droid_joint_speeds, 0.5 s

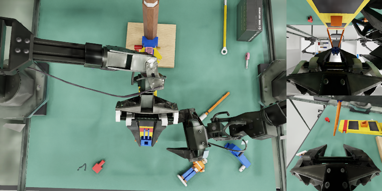R joints 29 12 47 33 -31 -23, -158 -49 58, -13 84 -53, 98 19 6, 69. L joints 1 25 -2 -58 81 -70, -164 17 182, -84 3 -54, -3 -100 -2, 26. Camera -154 8 795, 17 3 -98, 1 -100 -3

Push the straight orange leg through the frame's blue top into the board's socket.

[0.00, 0.00, 0.00, 0.00, 0.00, 0.00, 0.07, 0.00, 0.00, 0.00, 0.00, 0.00, 0.00, 0.82]
